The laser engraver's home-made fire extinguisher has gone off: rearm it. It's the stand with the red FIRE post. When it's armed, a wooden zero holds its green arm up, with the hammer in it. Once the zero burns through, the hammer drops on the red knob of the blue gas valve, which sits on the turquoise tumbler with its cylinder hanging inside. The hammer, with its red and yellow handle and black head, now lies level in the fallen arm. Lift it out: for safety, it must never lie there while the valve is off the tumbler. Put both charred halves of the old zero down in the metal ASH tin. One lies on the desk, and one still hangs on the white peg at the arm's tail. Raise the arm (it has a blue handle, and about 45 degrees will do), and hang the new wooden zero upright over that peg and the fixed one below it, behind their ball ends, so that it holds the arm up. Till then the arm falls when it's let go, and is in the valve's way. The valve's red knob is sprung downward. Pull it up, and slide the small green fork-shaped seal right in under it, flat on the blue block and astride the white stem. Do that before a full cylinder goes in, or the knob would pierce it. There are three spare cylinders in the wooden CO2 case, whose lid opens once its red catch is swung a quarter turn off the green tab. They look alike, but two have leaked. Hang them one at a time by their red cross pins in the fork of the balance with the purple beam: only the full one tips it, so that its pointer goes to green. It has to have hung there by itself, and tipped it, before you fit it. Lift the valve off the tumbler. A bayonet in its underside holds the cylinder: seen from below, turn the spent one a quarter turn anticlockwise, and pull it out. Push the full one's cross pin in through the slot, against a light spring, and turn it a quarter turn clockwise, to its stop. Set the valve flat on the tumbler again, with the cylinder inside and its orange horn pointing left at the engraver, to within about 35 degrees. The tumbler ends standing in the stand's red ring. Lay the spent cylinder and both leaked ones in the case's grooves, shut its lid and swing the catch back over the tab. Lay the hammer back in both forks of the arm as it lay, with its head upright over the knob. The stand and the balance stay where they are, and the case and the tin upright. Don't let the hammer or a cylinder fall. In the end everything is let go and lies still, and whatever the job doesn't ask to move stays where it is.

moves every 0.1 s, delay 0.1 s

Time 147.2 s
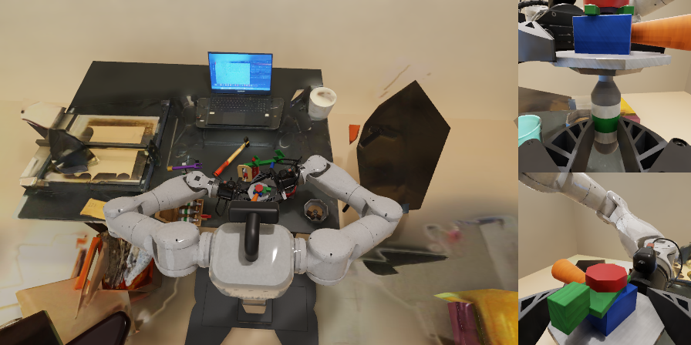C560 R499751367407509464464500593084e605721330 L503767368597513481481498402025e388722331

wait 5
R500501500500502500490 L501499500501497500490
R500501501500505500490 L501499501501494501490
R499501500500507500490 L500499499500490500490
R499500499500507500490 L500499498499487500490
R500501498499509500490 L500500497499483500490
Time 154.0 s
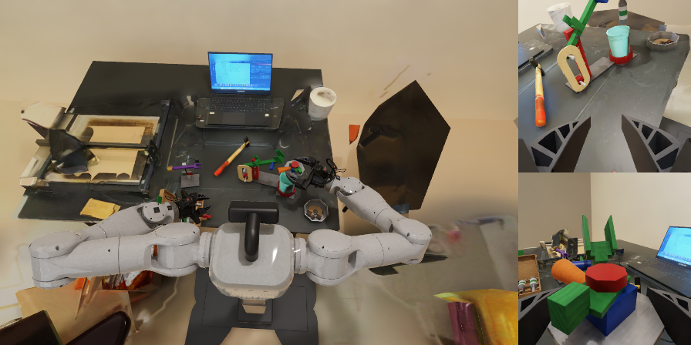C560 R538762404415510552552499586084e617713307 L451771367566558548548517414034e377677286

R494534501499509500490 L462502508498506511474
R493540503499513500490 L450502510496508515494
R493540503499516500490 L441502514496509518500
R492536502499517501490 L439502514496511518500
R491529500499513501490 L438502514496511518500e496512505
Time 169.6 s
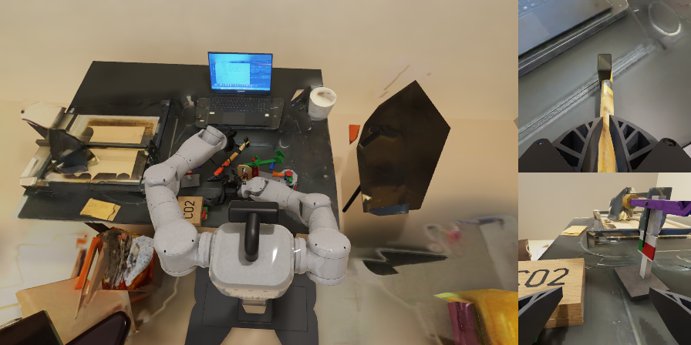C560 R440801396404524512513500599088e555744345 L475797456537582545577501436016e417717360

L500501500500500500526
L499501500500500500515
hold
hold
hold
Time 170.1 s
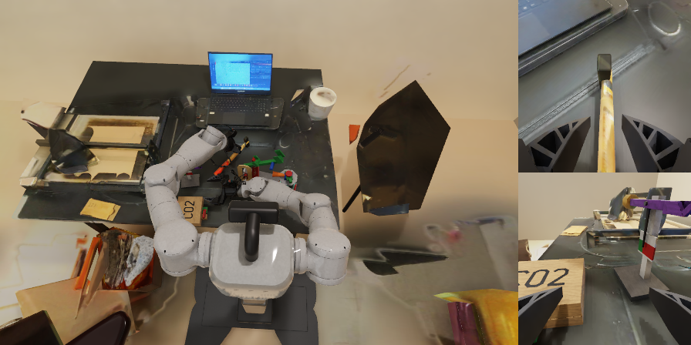C560 R440801396404524512513500599088e556744345 L475797456537582545577501436041e418717360

hold
L502507503
L505513506501500500500
L510519507
L512521508
L510518507
L508514506
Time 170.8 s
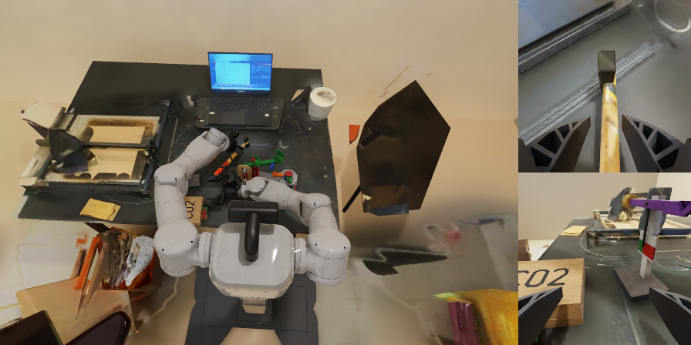C560 R440801396404524512513500599088e556744346 L478804460537581546577501436041e425720362

L506511504
L506509503
L504505502
L503502500
hold
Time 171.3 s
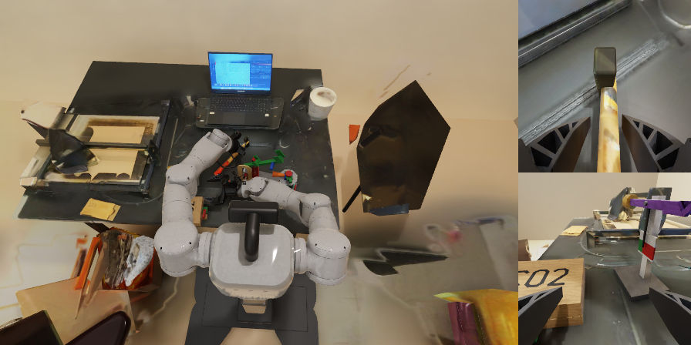C560 R440801396404524512513500599088e556744346 L480809462537581545577501436041e433722363

hold
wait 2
L500500500500500500460
L500500500501500500460
L500500500500500500474
L499500500500500500484
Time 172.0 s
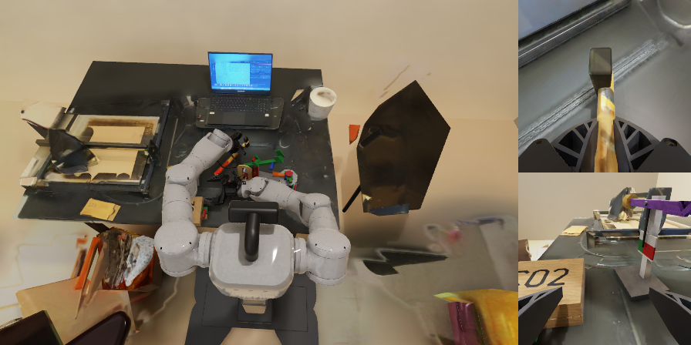C560 R440801396404524512513500599088e556744346 L480809462537581546576502435017e432722363

L499500500500500500484
L500500500500500500484
L499490500
L500480500
L501460500501502499490
L503445498502504498490
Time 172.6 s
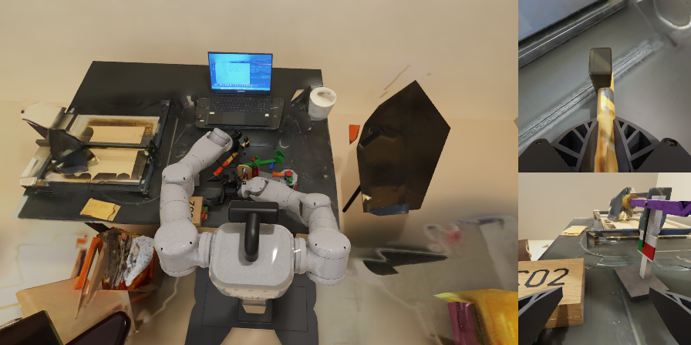C560 R440801396404524512513500599088e556744346 L481805460537582544576501435017e428720363

L506437492503508495490
L509436486503512493490
L511439479503515493490
L512440477503517492490
L515444472503520491490
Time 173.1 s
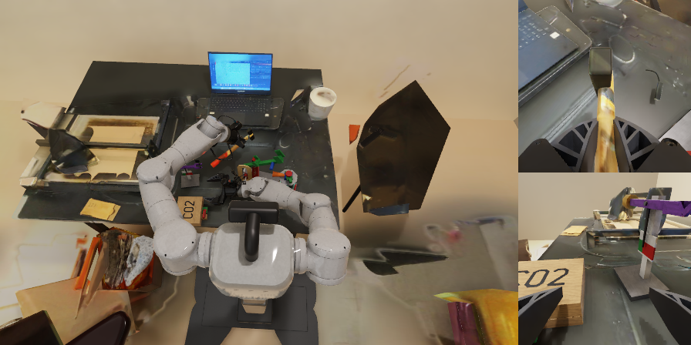C560 R440801396404524512513500599088e556744346 L487777451553576537560496420017e413709360

L515447470504521491490
L517450467504522490490
L518451466504523489490e492479497
L517452466503523490490e496480499
L517452467503522490490
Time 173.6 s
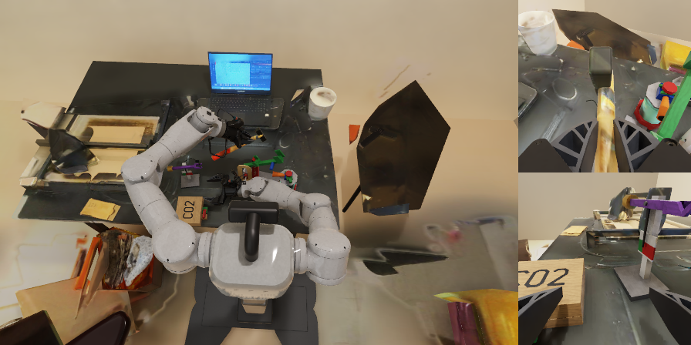C560 R440801396404524512513500599088e556744346 L497753433577563513522493403017e406700357

L518460468504521490490
L519470467503521490490
L517483470502520491490
L515493475502517492490
L511499482501511495490
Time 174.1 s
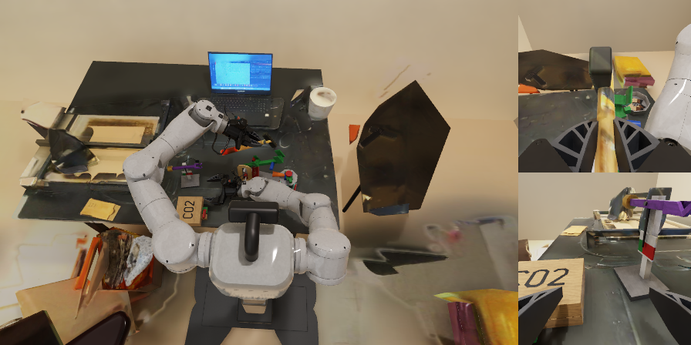C560 R440801396404524512513500599088e556744346 L506738416586549484483498402017e409697359

L509499488501507497490
L504497495501504498490
L502497499
L501497501
L501497501
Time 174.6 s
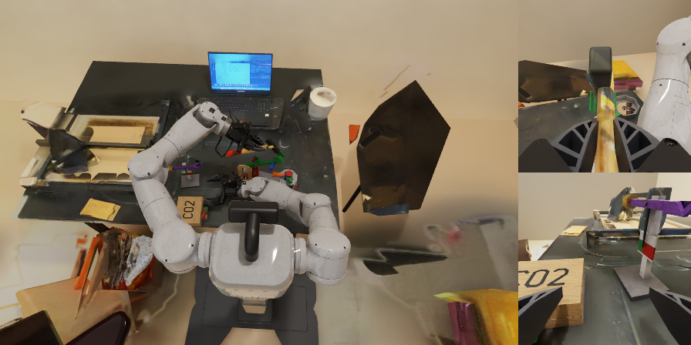C560 R440801396404524512513500599089e556744346 L509739411585546476473500404017e411699360

L501496501
L501496500
L501496500
L501496500
L501496501
L501496501
L501496501
L501496501
L501496501
L501497500
hold
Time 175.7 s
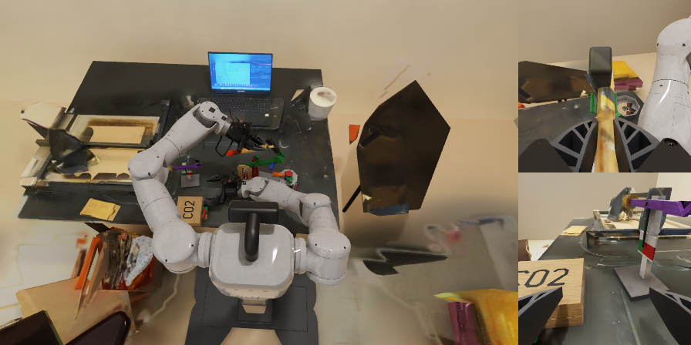C560 R440801396404524512513500599089e556744346 L509738412585546476473500404017e411699360

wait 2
L506507498
L511515497
L517526493
L519532492
L516528492
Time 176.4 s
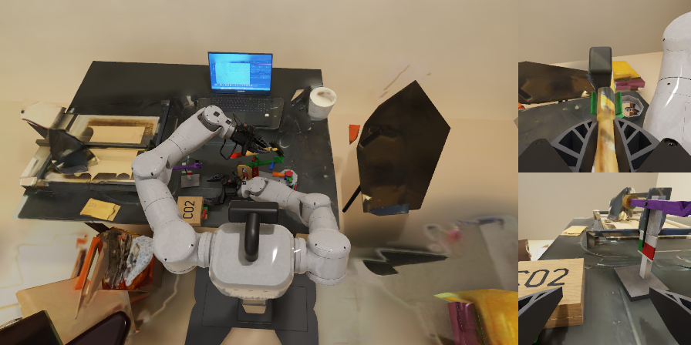C560 R440801396404524512513500599089e556744346 L514744411586546477474501404017e413701361

L512522494
L508515497
L506512497
L503507498
L501504499
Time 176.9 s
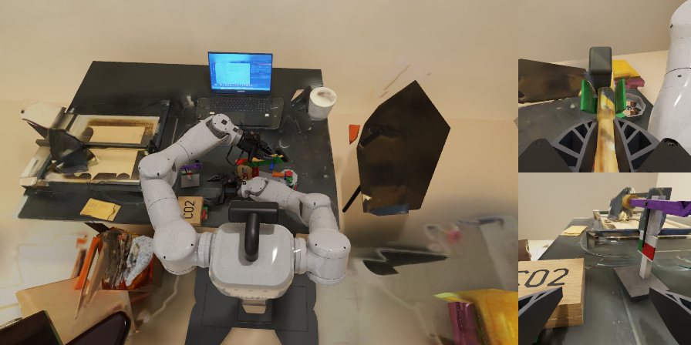C560 R440801396404524512513500599089e556744346 L519752409586546476473500404017e416705362

L500503500
L500502500
L500502500
L500502500
L500502500
L500502500
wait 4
L500500500500500499524
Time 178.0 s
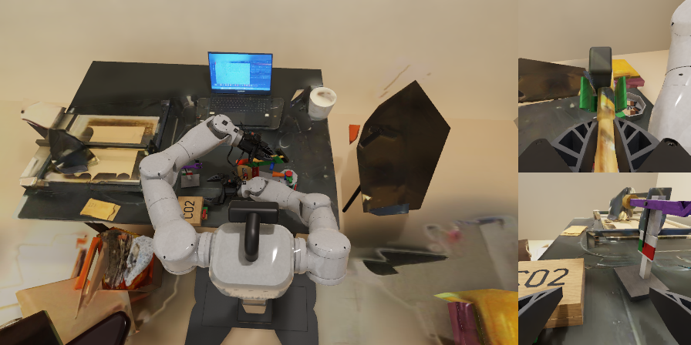C560 R440801396404524512513500599089e556744346 L520753409586546476473500404017e417706362

L500500500500500499524
L499501500500500500519
L499502500
hold
hold
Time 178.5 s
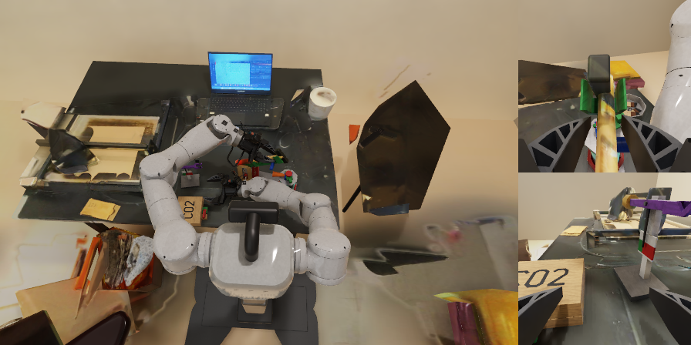C560 R440801396404524512513500599089e556744346 L520753409586545476473501404040e416705362

hold
L490497502
L481492505
L468482511
L461474514
L462473516
L467476514
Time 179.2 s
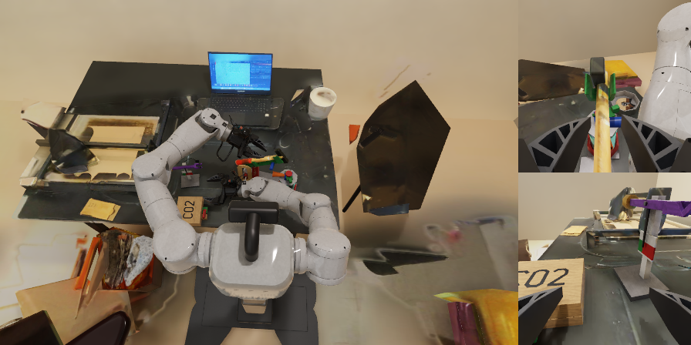C560 R440801396404524512513500599089e556744346 L507746412586546475472500404040e412702360

L477483509
L484488507
L492494503
L496497502
hold
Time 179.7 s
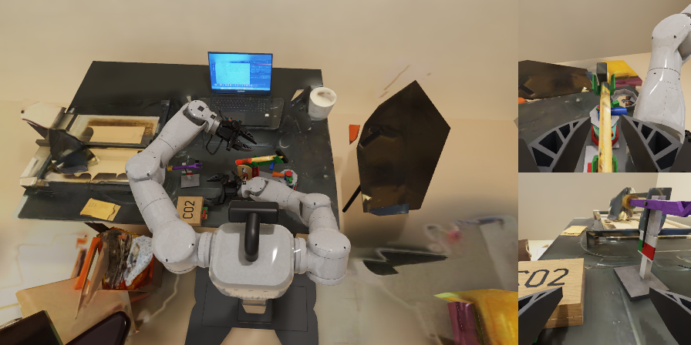C560 R440801396404524512513500599089e556744346 L498740415586546476473501404040e409700359

hold
hold
hold
hold
hold
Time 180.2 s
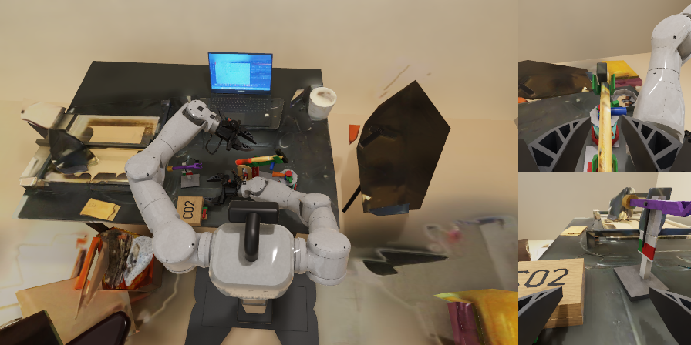C560 R440801396404524512513500599089e556744346 L498739415586546476473501404040e409699359

hold
hold
hold
hold
hold
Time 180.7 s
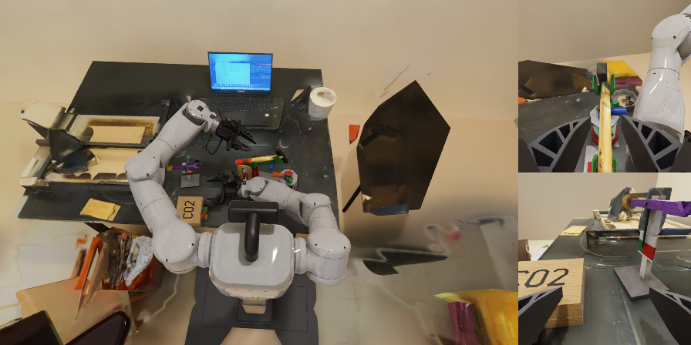C560 R440801396404524512513500599089e556744346 L498739415586546476473501404040e409699359

hold
hold
hold
hold
hold
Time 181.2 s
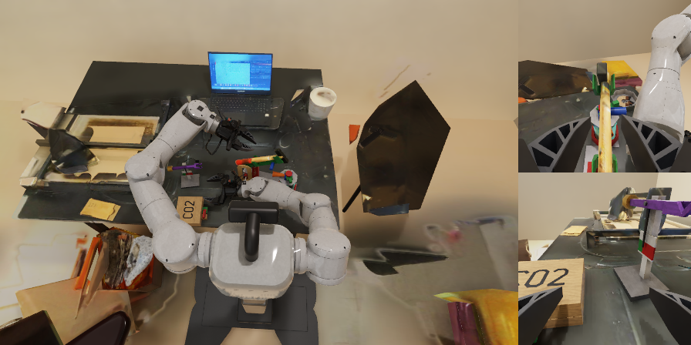C560 R440801396404524512513500599089e556744346 L498739415586545476473501404040e409699359

done
